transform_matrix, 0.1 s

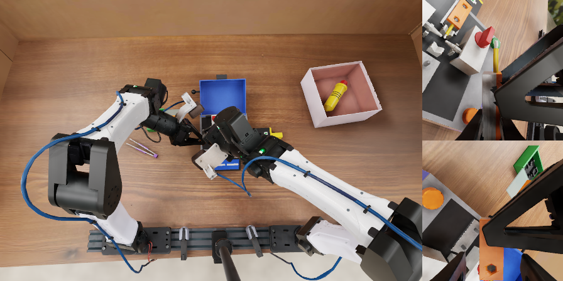R 283 28 138, 43 49 -76, 48 59 65, 43. L 279 56 124, -24 -82 -52, -65 -27 71, 13. Camera 63 31 787, 31 -1 -95, -1 -100 0
right matrix: -0.767 0.480 0.425 0.283 0.641 0.592 0.489 0.028 -0.017 0.648 -0.762 0.138; gripper: 0.043
left matrix: 0.719 -0.653 -0.237 0.279 -0.510 -0.265 -0.818 0.056 0.471 0.709 -0.524 0.124; gripper: 0.013

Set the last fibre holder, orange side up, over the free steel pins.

right matrix: -0.768 0.479 0.425 0.283 0.640 0.593 0.488 0.028 -0.018 0.647 -0.762 0.139; gripper: 0.012
left matrix: 0.720 -0.653 -0.237 0.278 -0.510 -0.265 -0.818 0.056 0.471 0.710 -0.524 0.124; gripper: 0.007
